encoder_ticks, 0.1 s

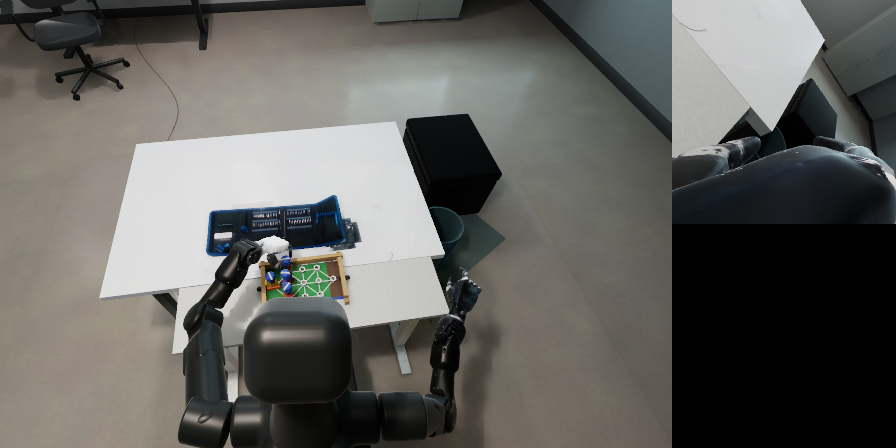R joints -6 -27 -17 2 -37 14 -9, 453 -497 138, 92 14 -36, 37 -55 74, 40, tips -33 83 168, -36 144 179, -33 94 115, -52 94 112, -70 99 108. L joints -56 26 -32 25 32 -4 -52, 537 99 99, -21 -28 -94, 85 -52 -3, 44, tips 3 86 165, 5 151 179, 14 99 111, 32 102 111, 50 107 111. Camera -87 -48 1237, 57 -3 -82, -3 -100 2
1983,1740,1849,2072,1623,2213,1949,40,-33,83,168,-36,144,179,-33,94,115,-52,94,112,-70,99,108,1410,2346,1681,2331,2418,2006,1459,44,3,86,165,5,151,179,14,99,111,32,102,111,50,107,111

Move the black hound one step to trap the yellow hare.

1983,1740,1849,2072,1623,2213,1949,45,-33,84,168,-36,144,179,-33,94,115,-52,94,112,-70,99,108,1410,2347,1682,2329,2418,2004,1463,49,3,86,165,5,150,179,14,99,111,32,102,111,50,107,110
